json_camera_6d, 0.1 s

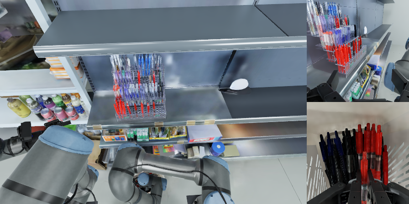R -67 652 1302, -1 51 86, -31 -82 48, 12. L -361 125 723, 87 -25 42, 47 69 -55, 87. Camera 1525, -1 -62 -78
{"right": {"position": [-0.067, 0.652, 1.302], "rotation": [-0.952, 0.259, -0.164, -0.306, -0.820, 0.484], "gripper": 0.012}, "left": {"position": [-0.361, 0.125, 0.723], "rotation": [0.151, -0.678, -0.720, 0.466, 0.691, -0.553], "gripper": 0.087}}

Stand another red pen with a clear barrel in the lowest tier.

{"right": {"position": [-0.064, 0.642, 1.290], "rotation": [-0.952, 0.256, -0.167, -0.306, -0.821, 0.482], "gripper": 0.000}, "left": {"position": [-0.361, 0.125, 0.723], "rotation": [0.150, -0.677, -0.720, 0.467, 0.691, -0.552], "gripper": 0.088}}
